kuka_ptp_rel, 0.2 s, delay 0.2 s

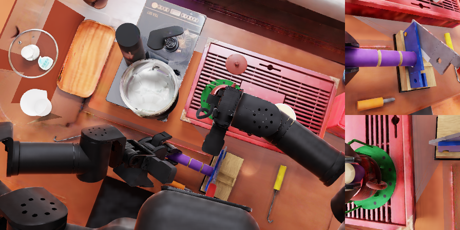R joints -41 -31 75 -97 57 -15 78, 392 -69 125, 24 -4 -97, 16 99 0, 29. L joints -25 54 -89 -117 -4 23 -15, 219 44 57, 13 -62 -77, -93 19 -31, 29. Camera 156 37 1252, 15 3 -99, 21 -98 0

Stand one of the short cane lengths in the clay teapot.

R: PTP_REL {A1 -0.02, A2 -0.05, A3 0.05, A4 -0.05, A5 0.07, A6 -0.04, A7 -0.16}
R: GRIP(42.0)
L: GRIP(0.0)
